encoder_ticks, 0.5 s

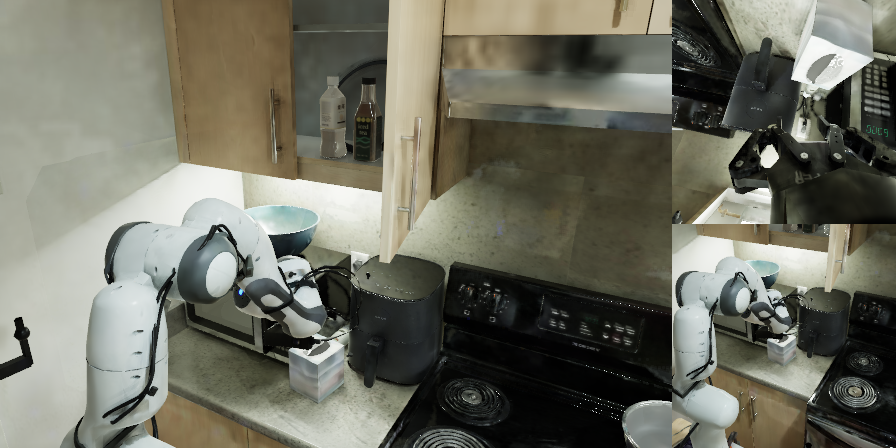R joints -1 9 2 -121 -127 170 119, 675 34 251, 81 -14 -57, 2 98 -22, 66. Camera -381 -558 965, 83 44 -35, 46 -89 0
2033,2151,2066,669,598,3978,3405,66

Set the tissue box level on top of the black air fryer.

1954,2240,2151,688,441,3947,3761,66
